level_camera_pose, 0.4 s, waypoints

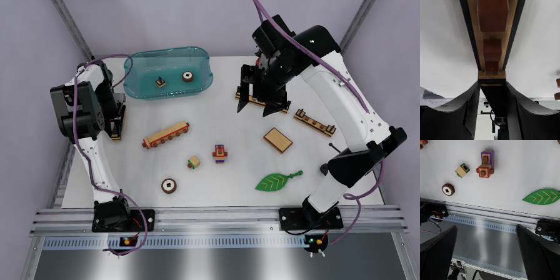R 111 575 406, -30 93 22, 95 30 0, 73. L -373 838 485, 2 96 -28, 100 -1 3, 31. Camera 872, -1 88 48, 100 1 0
R528644352470593522595530500073 L407709371502596472600499503031

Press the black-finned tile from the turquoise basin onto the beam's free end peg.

R528644352470593522595530500074 L406710372501596472600499503052
